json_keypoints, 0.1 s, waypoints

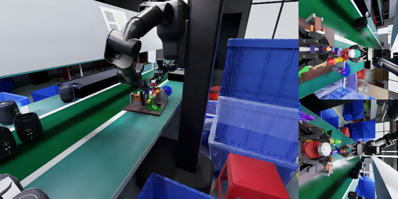R 161 -96 183, -3 97 -25, 100 3 0, 42. L 167 45 166, 9 -86 -50, -99 -10 -1, 20. Camera -341 1039 533, 40 -83 -38, -90 -43 0
{"right": {"points": [165.6, -212.5, 213.2, 130.6, -97.5, 183.1, 192.2, -95.4, 182.8]}, "left": {"points": [156.5, 148.8, 225.5, 147.6, 43.2, 165.8, 187.3, 47.2, 166.1]}}

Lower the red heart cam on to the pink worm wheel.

{"right": {"points": [163.5, -211.8, 213.7, 152.1, -95.9, 183.2, 172.1, -95.7, 183.0]}, "left": {"points": [156.6, 148.4, 225.8, 157.7, 43.7, 166.3, 177.6, 45.7, 166.5]}}
